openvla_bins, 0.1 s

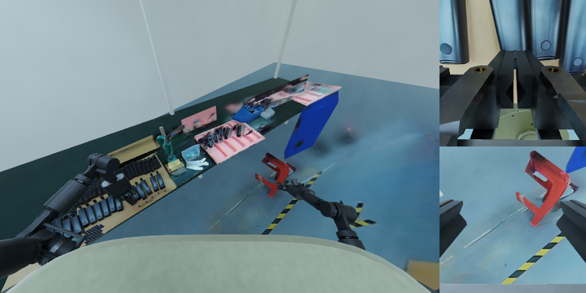R 408 228 885, -1 -4 100, 100 -3 1, 78. L -507 306 813, 0 73 68, 78 -43 46, 2. Base. Camera 820, 0 -73 -68

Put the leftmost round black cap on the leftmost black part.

128 128 128 128 128 128 255 127 128 129 128 128 128 0 128 128 128
